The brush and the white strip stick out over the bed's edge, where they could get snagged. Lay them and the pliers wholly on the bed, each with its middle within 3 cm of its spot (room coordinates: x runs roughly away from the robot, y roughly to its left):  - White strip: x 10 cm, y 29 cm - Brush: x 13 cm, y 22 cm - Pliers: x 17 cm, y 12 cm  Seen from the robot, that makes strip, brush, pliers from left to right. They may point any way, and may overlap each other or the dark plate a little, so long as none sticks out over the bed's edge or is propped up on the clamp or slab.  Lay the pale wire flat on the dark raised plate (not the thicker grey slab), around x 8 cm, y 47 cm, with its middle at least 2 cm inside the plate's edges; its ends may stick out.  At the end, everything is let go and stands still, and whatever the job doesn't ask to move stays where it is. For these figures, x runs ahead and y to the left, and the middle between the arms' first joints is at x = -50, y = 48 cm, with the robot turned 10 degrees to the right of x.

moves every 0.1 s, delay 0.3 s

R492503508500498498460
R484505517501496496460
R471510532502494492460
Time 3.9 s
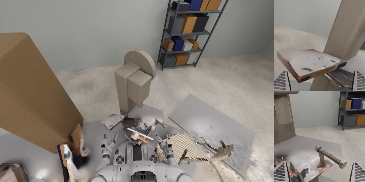C547 R571773360494535594600503506119e559732199 L446773360499537593595472513119e463732197

R461512542503492489479
R456512549504491487488
R456511551505491486500
R457511552505491485500
R457511553505492484500
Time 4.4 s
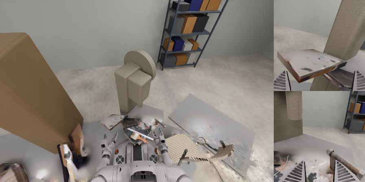C547 R555779375488534593598489516053e566748211 L446773360499537593595472513119e463732197

R459510554505493484500
R460510554506493483500
R461510554506494482500
R462510553506495480500
R463508553506496478500
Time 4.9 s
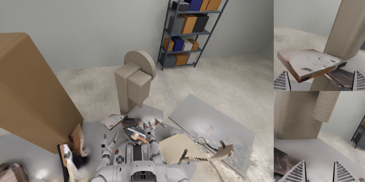C547 R534786396483531593590465528053e571766236 L446773360499537593595472513119e463732197

R464507552506496476500
R468504550505497472500
R470503547505497469500
R476499541503496466500
R481497535502496463500
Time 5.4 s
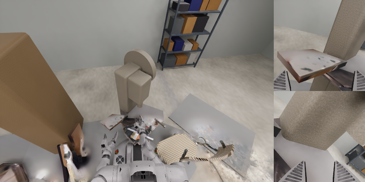C547 R512795418485530594566432532053e567773266 L446773360499537593595472513119e463732197

R490491529502495462500
R495489524500493462500
R502486521499491462500e512478554
R507482520499490463500e516477547
R504490509496486463500
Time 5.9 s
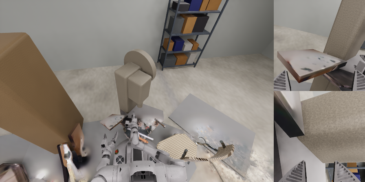C547 R498800431494535594508407535053e562768297 L446773360499537593595472513119e463732197

R507489508495484463500
R511486506495482466500
R511487502495480467500e542466532
R513492494494476470500e549465523
R513497487493473472500
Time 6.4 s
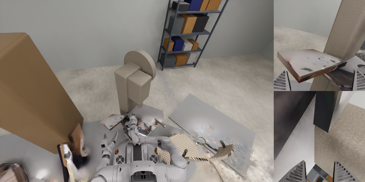C547 R498799433496545589442426535053e574755320 L446773360499537593595472513119e463732197

R518502481492472474500
R519502478493471476500
R524504473492471479500
R528505470491472480500
R537505467490475482500
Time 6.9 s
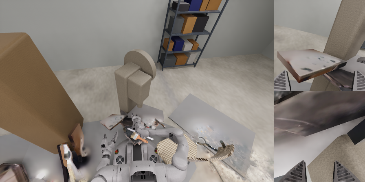C547 R503799425483560578405468504053e597737330 L446773360499537593595472513119e463732197

R542505465489477484500
R547506465488483486500
R550505466487487487500
R544504471489492491500
R539503478491496493500e513493488
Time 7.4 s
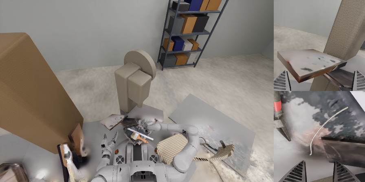C547 R519804407474580554407495463053e616717329 L446773360499537593595472513119e463732197

R528503483493499496500e508499491
R521505486495500497500
R510503493497500499500
R503500497
hold
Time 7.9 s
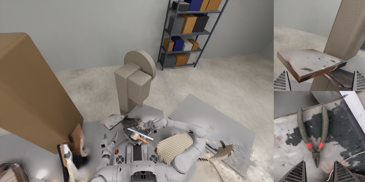C547 R538806396481590538412501453053e623710325 L446773360499537593595472513119e463732197

hold
hold
hold
hold
hold
R501502498
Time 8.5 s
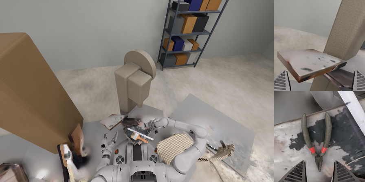C547 R539807395481591537412501453053e624709324 L446773360499537593595472513119e463732197

R502504498500499500500
R502505497
R503505498500498499500
R502505498
R503506500501498499500
R503507499501498500500
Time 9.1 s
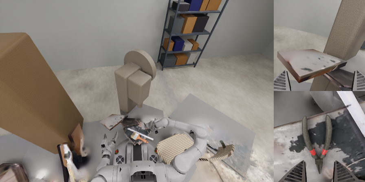C547 R540808394480591536412500452053e624710323 L446773360499537593595472513119e463732197

R502505499
R501505499
R501506499500498499500
R502506499
R501506500
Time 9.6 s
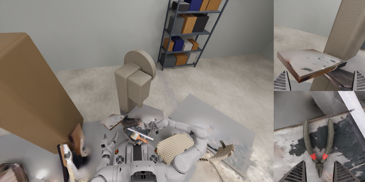C547 R541810393480591536413500450053e625710322 L446773360499537593595472513119e463732197

R501507501
R500506501
R500505501
R499504502
R500503502
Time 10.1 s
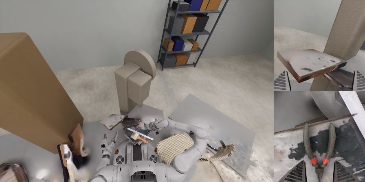C547 R541812393480592535414500449053e625711322 L446773360499537593595472513119e463732197

R500502502
R500503502
R500503502
R499503502
R499502502
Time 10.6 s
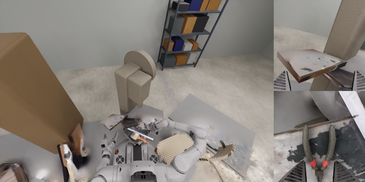C547 R541814393480592535414500449053e625711322 L446773360499537593595472513119e463732197

R500500500
hold
hold
R498502500
R498502500
hold
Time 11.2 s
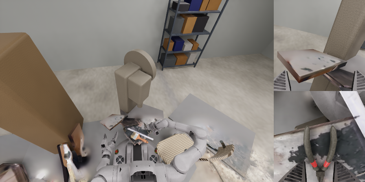C547 R542814393480592535414500449053e625711322 L446773360499537593595472513119e463732197

hold
R500500502
hold
hold
hold
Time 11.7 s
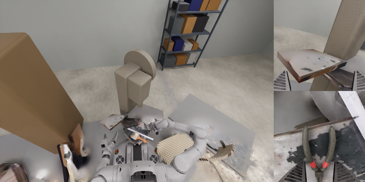C547 R541814392480591535414500449053e625712322 L446773360499537593595472513119e463732197

hold
R500500500499500500460
R500500500499500500460
R501500500499500500462
R501500499499500500462
R501500499499501500462
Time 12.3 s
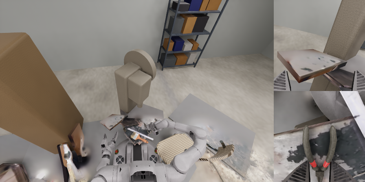C547 R541814393480591535414501449038e625712322 L446773360499537593595472513119e463732197

R501492499
R501484499
R500476501
R499472502
R499477501
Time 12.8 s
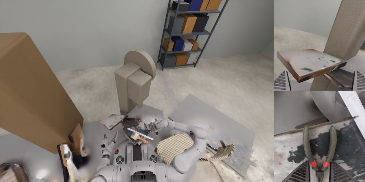C547 R541813392480592534414500449038e625711322 L446773360499537593595472513119e463732197

R500483501
R500490500
R500494500
R499497500
R499497500
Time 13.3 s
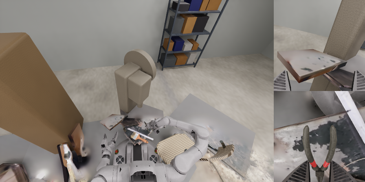C547 R541804393480592535414501449038e625707322 L446773360499537593595472513119e463732197

R499497500
R499497500
hold
hold
hold
hold
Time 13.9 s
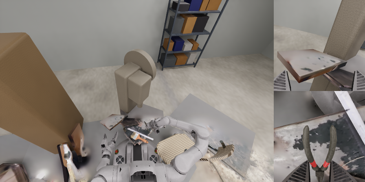C547 R541803393480592534414500449038e625707323 L446773360499537593595472513119e463732197

R498500513
R497500525
R497500545501497500490
R499500560501495500490
R509500568501494499490
R516500567500493499490e468504527
R529499562500493499490e471504521
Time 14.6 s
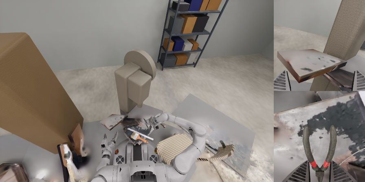C547 R540803409478592534415499447038e618706330 L446773360499537593595472513119e463732197

R538506552499493499490
R546508544499495499490
R549505544501497500490
R543512534
R535520523
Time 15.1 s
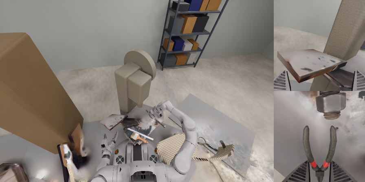C547 R556804438475592530422499437038e605708340 L446773360499537593595472513119e463732197

R519525509
R508523503
R502516499
R502510498
R502506498500499499515
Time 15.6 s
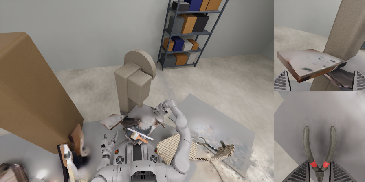C547 R570810449474591532422499437039e596712343 L446773360499537593595472513119e463732197

R502504499500499499515
R502503499500499499514
R502503499
R502504498
R501503499
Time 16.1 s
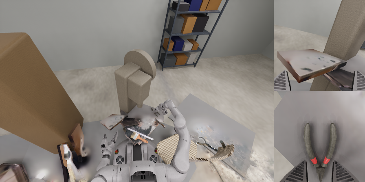C547 R570812449474591532422499437050e595714343 L446773360499537593595472513119e463732197

R501502499
hold
hold
hold
hold
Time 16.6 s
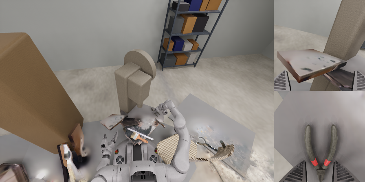C547 R570813449474591531423500437051e595713343 L446773360499537593595472513119e463732197

R498489498
R496477496
R481469484499504500461
R466467472499508500461
R459479460496514500479
R461492457495519499500
R459502453493523498500
R458503453493525498500
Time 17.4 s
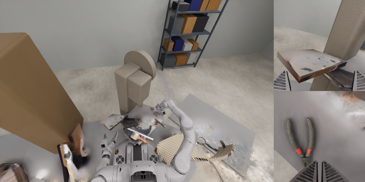C547 R561802442478592533418500443009e603707341 L446773360499537593595472513119e463732197

R468502461493519498500e495514499
R463501457493522498500e492515501
R457502454493524499500
R451503454494522499500
R451503457495519500500
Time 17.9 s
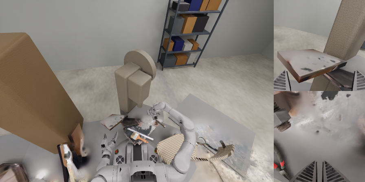C547 R546801426491594531404500472010e603711340 L446773360499537593595472513119e463732197

R458509464497511501500
R465515470498506501500e488498506
R479517481e492491506
R486508496
R493503499
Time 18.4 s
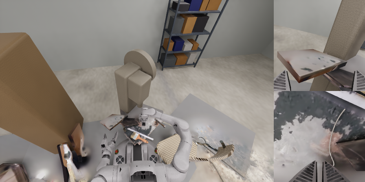C547 R527805406502597525400501504010e597717341 L446773360499537593595472513119e463732197

R497501499
hold
hold
R499506505500497500500
R499511509500495500500
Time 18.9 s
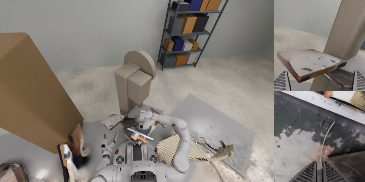C547 R522809403502597525400500505010e595716343 L446773360499537593595472513119e463732197

R500511508500496500500
R500509504e496488505
R500506501e497484506
R497496505
R500500500
R500500500
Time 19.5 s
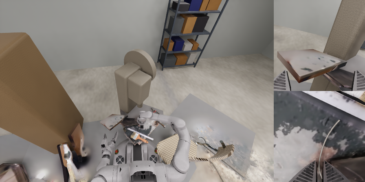C547 R523814405501597525400501500010e594715343 L446773360499537593595472513119e463732197

hold
hold
hold
hold
hold
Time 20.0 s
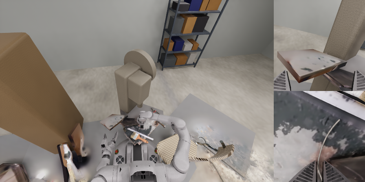C547 R523814405500597525400500501010e594716343 L446773360499537593595472513119e463732197

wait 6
R499500501
R498500502
R499500502
Re496493503
Re497493503
R500500500
R500500500
hold
hold
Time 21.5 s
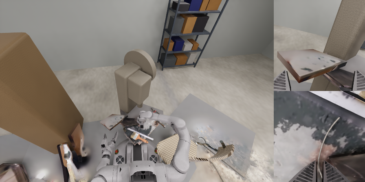C547 R522814406500597526400500500010e594715343 L446773360499537593595472513119e463732197

R500500498
R500500498
hold
hold
hold
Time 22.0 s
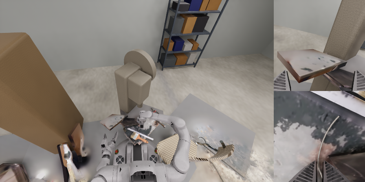C547 R522814406500597525400500501010e594714344 L446773360499537593595472513119e463732197

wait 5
R500501500
R500501500
R499500499e498494502
Re499494502
R498499501
R498499501
hold
hold
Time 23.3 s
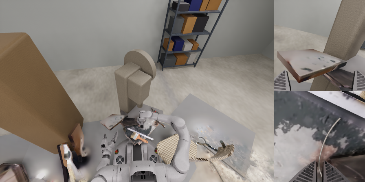C547 R523814406501597525400501500010e594713344 L446773360499537593595472513119e463732197

hold
R500500501
R500501500
hold
Re498494502
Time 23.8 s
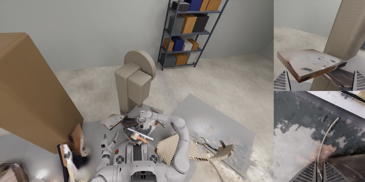C547 R522814406500597525400500501010e594713344 L446773360499537593595472513119e463732197

Re498494502
hold
hold
hold
hold
hold
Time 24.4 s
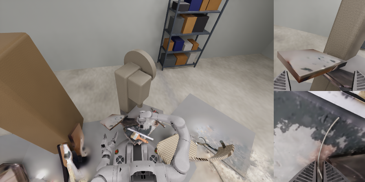C547 R522814406500597525400500500010e593711345 L446773360499537593595472513119e463732197

R501500500499499499490
R501500500499499499490
hold
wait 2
R500493500
R500485500
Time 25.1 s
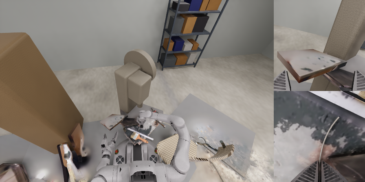C547 R522814406501597525400501500002e593711345 L446773360499537593595472513119e463732197

R500477501
R499473502
R499478502e503477503
R499484502e502476503
R498488505
R498494504
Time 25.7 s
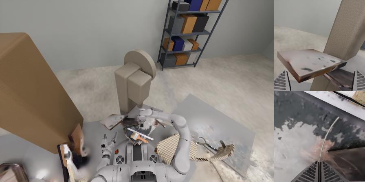C547 R523807405501597524400501500002e594707345 L446773360499537593595472513119e463732197

hold
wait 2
R489500503
R480500507
R464500512500502501498
R452500516e450502511
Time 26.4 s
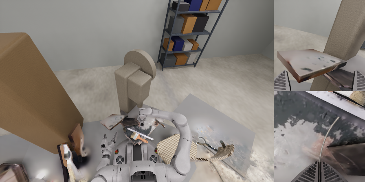C547 R522803406501597524400501499002e592702347 L446773360499537593595472513119e463732197

R447504516500501500498e441504508
R447505517
R457513511
R465520505500500500498
R480520501
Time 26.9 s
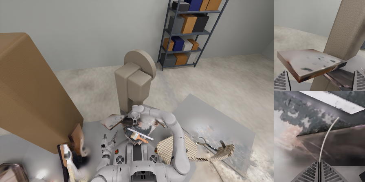C547 R503803414501597525400501503002e573704350 L446773360499537593595472513119e463732197

R490518499
R499511500
R500507500
R501503501500499499518e498496500
R502502501500499499518e499496501
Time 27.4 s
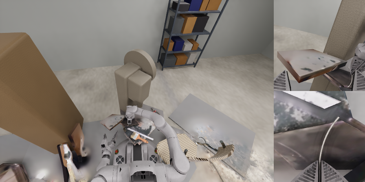C547 R491811416501597525400500504002e557710348 L446773360499537593595472513119e463732197

R499498501500499500515
hold
hold
hold
hold
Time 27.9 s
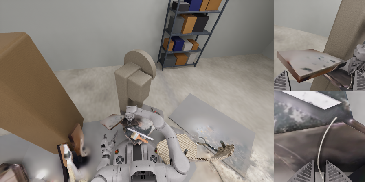C547 R491812416501597524400501503019e556710347 L446773360499537593595472513119e463732197

hold
hold
hold
hold
R501489497
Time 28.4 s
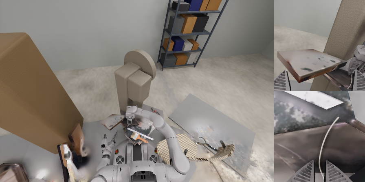C547 R491812416502597524400501503019e557709348 L446773360499537593595472513119e463732197

R503479494
R512474479500495501525
R520474464500490501525
R527482460500482501513
R528491463501477500500
R526496462501473500500
R523497463500471500500
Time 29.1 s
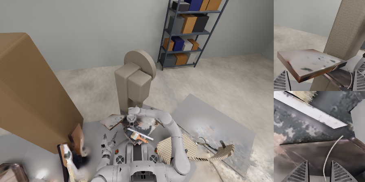C547 R496804405498597524400500490042e571700350 L446773360499537593595472513119e463732197

R522497464500471500500
R522497465500471500500
R523498463499471500500
R523499462499472500500
R524500460500475500500
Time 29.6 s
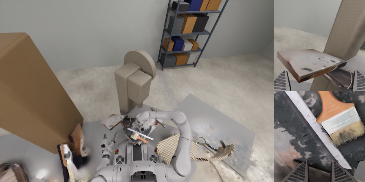C547 R509802384485597520421501439042e595691346 L446773360499537593595472513119e463732197

R525500457500477500500
R522503461500484500500e530510481
R519507467500491500500e526514482
R512512477499496500500
R507513487
